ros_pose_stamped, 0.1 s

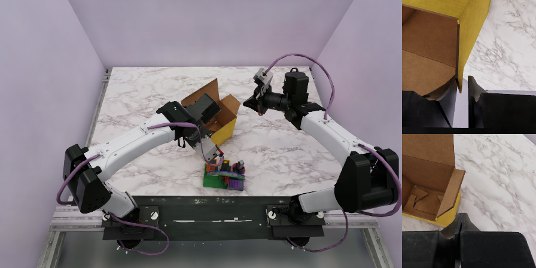R 380 -131 206, 53 75 -39, 81 -58 -1, 0. L 277 81 199, 37 -13 -92, -58 74 -34, 14. Camera -107 49 848, 48 -1 -88, -1 -100 0
right_pose: {position: {x: 0.3799, y: -0.1308, z: 0.2064}, orientation: {x: -0.744, y: -0.377, z: -0.489, w: 0.256}}
right_gripper: {position: 0.0000}
left_pose: {position: {x: 0.2768, y: 0.0806, z: 0.1992}, orientation: {x: -0.336, y: 0.920, z: -0.127, w: 0.156}}
left_gripper: {position: 0.0140}

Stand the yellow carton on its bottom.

right_pose: {position: {x: 0.3736, y: -0.1352, z: 0.2085}, orientation: {x: -0.746, y: -0.381, z: -0.481, w: 0.258}}
left_pose: {position: {x: 0.2735, y: 0.0718, z: 0.2434}, orientation: {x: -0.464, y: 0.841, z: -0.251, w: 0.123}}
left_gripper: {position: 0.0139}
